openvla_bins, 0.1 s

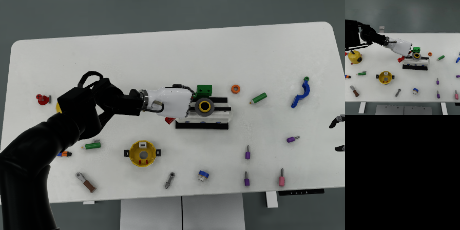R 400 55 758, -72 27 64, -13 -96 26, 47, tips -42 118 190, -43 181 205, -49 122 151, -69 128 142, -89 134 133. L 9 -27 900, 12 8 99, 95 28 -14, 9, tips 37 105 197, 40 151 209, 44 111 155, 65 115 148, 87 119 142. Camera 959, 0 -30 -95

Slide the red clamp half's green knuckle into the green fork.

128 128 128 128 128 128 137 128 128 128 128 128 128 128 128 128 128 128 128 128 128 128 128 128 128 128 128 128 0 128 128 128 128 128 128 128 128 128 128 128 128 128 128 128
